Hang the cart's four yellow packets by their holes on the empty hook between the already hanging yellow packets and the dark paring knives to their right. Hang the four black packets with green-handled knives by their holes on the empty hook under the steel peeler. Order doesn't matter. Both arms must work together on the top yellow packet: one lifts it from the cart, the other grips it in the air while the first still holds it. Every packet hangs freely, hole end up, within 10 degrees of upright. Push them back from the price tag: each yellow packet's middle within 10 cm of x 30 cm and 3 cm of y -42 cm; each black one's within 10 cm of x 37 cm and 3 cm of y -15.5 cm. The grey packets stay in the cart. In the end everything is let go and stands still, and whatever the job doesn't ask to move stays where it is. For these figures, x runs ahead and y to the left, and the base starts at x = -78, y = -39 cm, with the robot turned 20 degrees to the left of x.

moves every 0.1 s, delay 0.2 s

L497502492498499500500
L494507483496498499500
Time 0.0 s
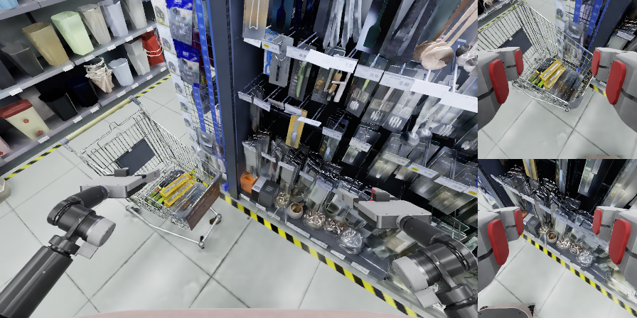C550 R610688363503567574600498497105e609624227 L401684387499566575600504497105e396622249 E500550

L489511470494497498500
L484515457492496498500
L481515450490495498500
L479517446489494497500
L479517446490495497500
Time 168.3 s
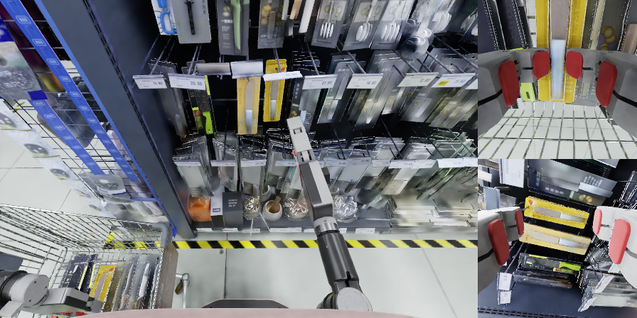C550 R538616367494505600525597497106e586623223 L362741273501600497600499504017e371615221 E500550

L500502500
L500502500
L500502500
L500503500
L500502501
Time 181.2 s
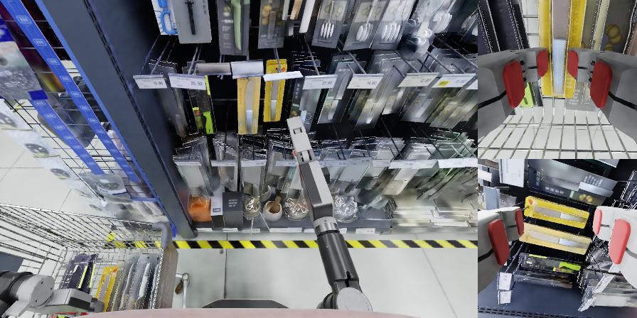C550 R538616367494505600525597497106e586623223 L363745274502600498600499503036e372616223 E500550

hold
hold
hold
hold
hold
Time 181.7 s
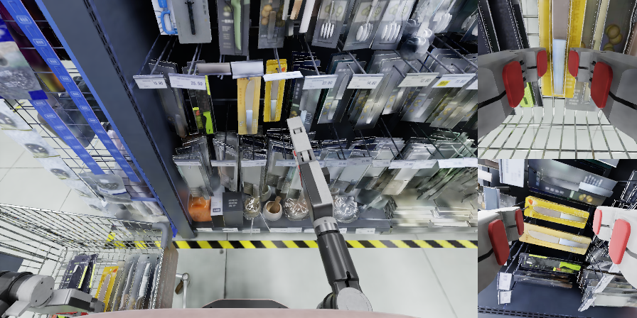C550 R538616367494505600525597497106e586623223 L363745274502600498600499503035e372616223 E500550

hold
L500500500500500499500
L501501500500500498500
L501502500500500497500
L501502500500500497500
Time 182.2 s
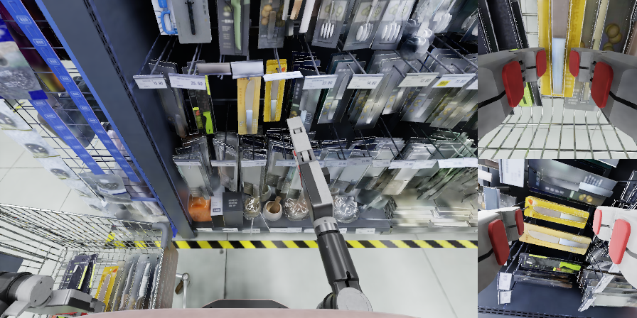C550 R538616367494505600525597497106e586623223 L363746273503600497600497504040e372616223 E500550

L500502501
L500502501
L500502500
L501502500
L501502500
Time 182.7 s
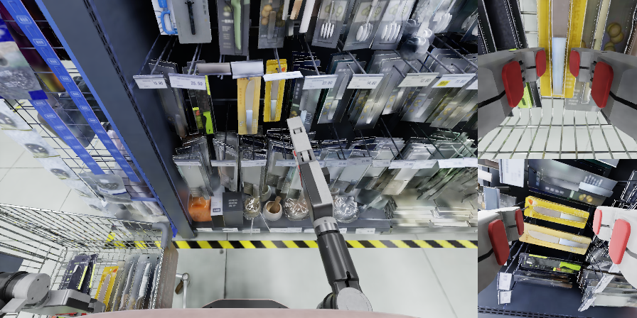C550 R538616367494505600525597497106e586623223 L363747273505600497600495504041e371615224 E500550

L500502501
L500503500
hold
L501501500500500499496
L501501501500500499495
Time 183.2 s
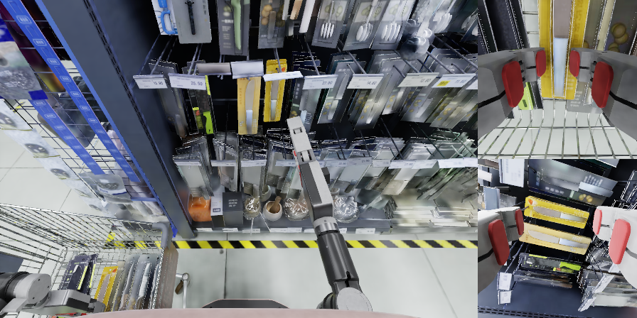C550 R538616367494505600525597497106e586623223 L362748273504600497600496504041e371615225 E500550

L500502501
hold
hold
L504501500
hold
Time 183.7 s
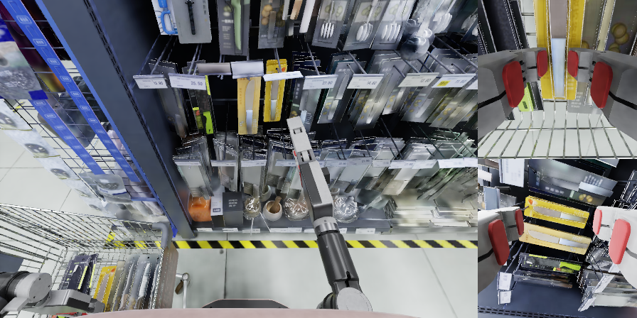C550 R538616367494505600525597497106e586623223 L362748273505600498600495503035e371615225 E500550

L500500500
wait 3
L501501500500500500495
L501501500500500500495
L501501500
L500502500500500499496
L500502500500500499493
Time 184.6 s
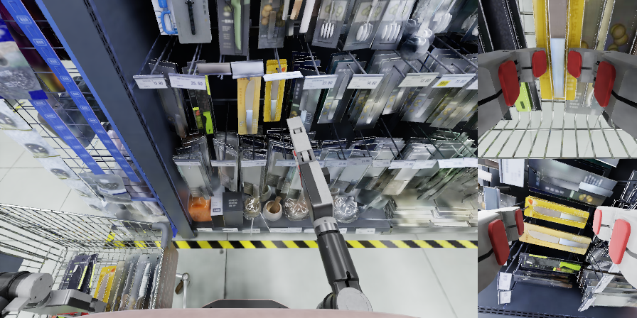C550 R538616367494505600525597497106e586623223 L363749273505600497600495504026e371616225 E500550

L501502500
hold
hold
hold
hold
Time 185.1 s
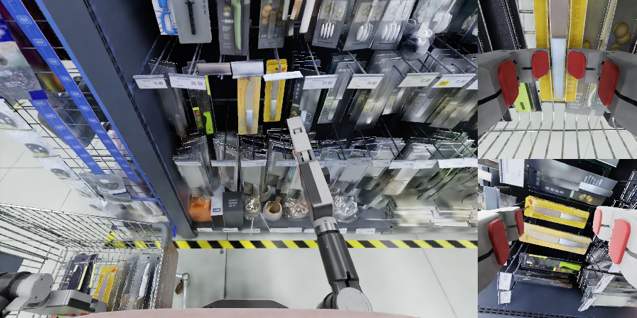C550 R538616367494505600525597497106e586623223 L362750273505600497600495504018e371615226 E500550

hold
L500498501
L500497501
L499494498
L499490495
L499484493
L499479493
L499476493
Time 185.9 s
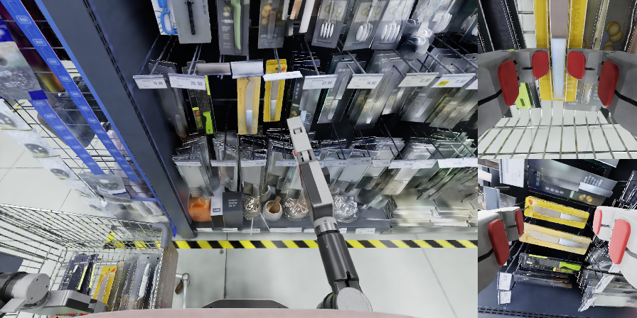C550 R538616367494505600525597497106e586623223 L363746272506600497600494503018e370615223 E500550

L499475494
L499486497
L500497500
hold
hold
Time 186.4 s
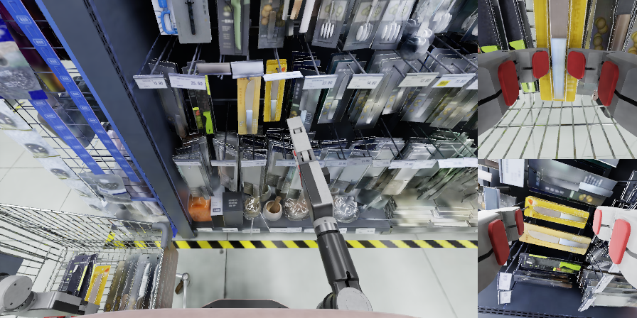C550 R538616367494505600525597497106e586623223 L363736270506600498600494503018e370613216 E500550

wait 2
L501496500501497502500
L502493501502494503500
L506487502503488506500
L508481502505482509500
L511479502506480509500
L511478502506480509500
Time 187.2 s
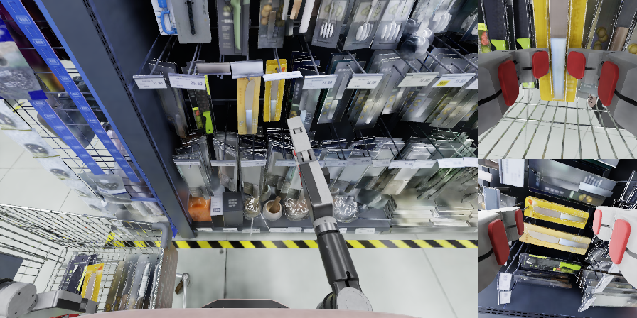C550 R538616367494505600525597497106e586623223 L364730271496600503598504522018e379615211 E500550

L514475505507480509500
L516471508508480510500
L519467514511483510500
L520462518514484510500
L523456523516487510500
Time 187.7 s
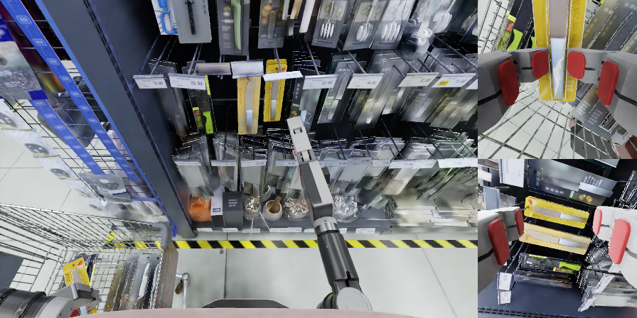C550 R538616367494505600525597497106e586623223 L369714275473595513580515558018e405617202 E500550

L526452528517491511500
L528453532517496510500e518488486
L530453534516500510500e500496491
L530455538514505509500
L532457541512509507500
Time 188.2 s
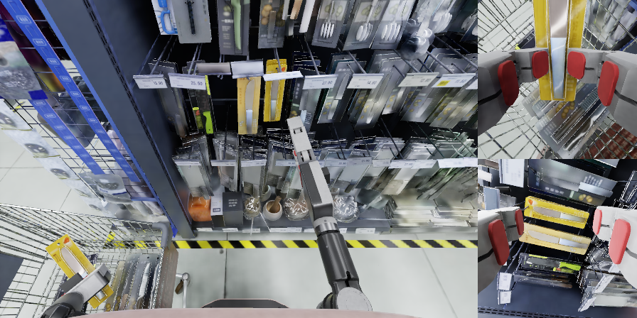C550 R538616367494505600524597497106e586623223 L382688292451579537568508573018e424612196 E500550

L532459543510513506500e489510509
L533462543508517506500e484513512
L535462546507519506500
L535463545507519506500
L537464544507519507500
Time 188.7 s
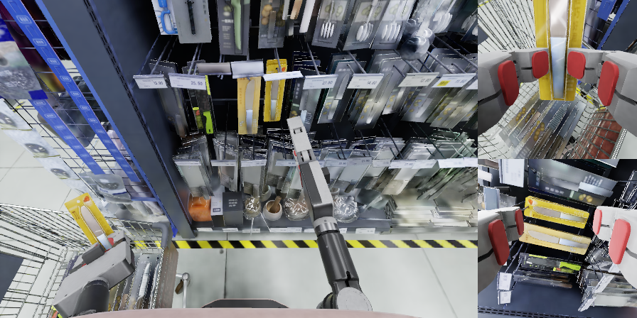C550 R538616367494505600524597497106e586623223 L400667314456565562584505554018e421615199 E500550

L539466542506518508500
L543470541506518511500
L546474539507518513500
L548479534507517515500e504504514
L548482531506516517500e507502514
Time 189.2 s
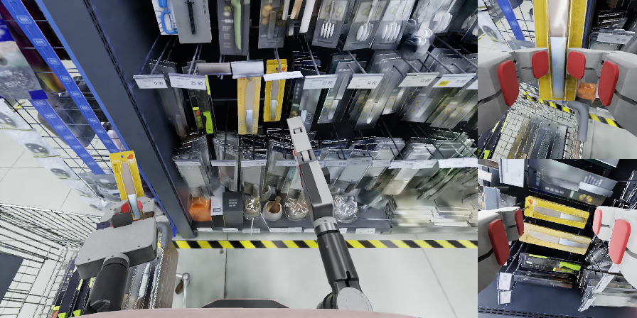C550 R538616367494505600524597497106e586623223 L419651335470551580595515526018e419619207 E500550

L548486528505516517500
L548485528506516517500
L548485528506515518500
L548485529507515518500
L547486527507514518500e506501522
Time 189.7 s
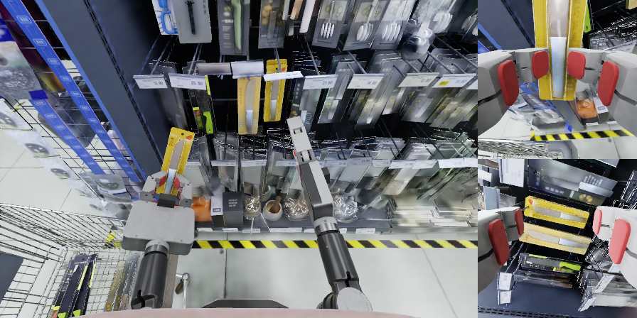C550 R538616367494505600524597497106e586623223 L449641353485532594588548497018e421621219 E500550

L545486526507513519500e510499523
L540491522507510521500
L537490520508507522500
L538491519508507522500
L536490518508507521500
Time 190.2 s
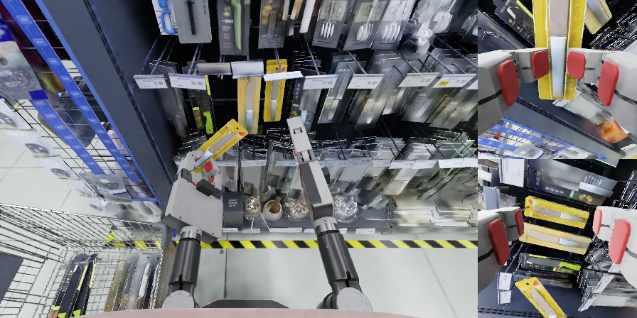C550 R538616367494505600524597497106e586623223 L473634366498515599561578489018e424621233 E500550

L535491518508507520500
L534493517507507520500
L523492513506504514500
L515494508504502509500
L508497504501501504500
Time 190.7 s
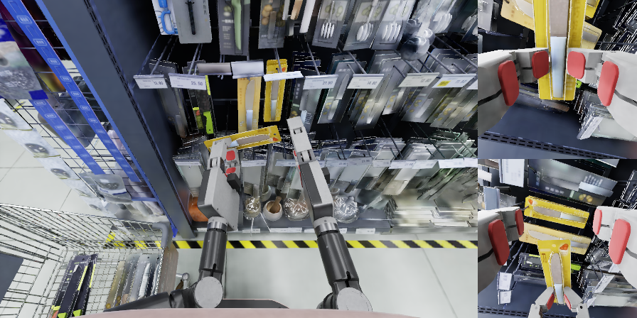C550 R538616367494505600524597497106e586623223 L490630375506502600528596496018e430617248 E500550

hold
hold
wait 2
R493502500500500501482
R486504501500501501482
R471508504
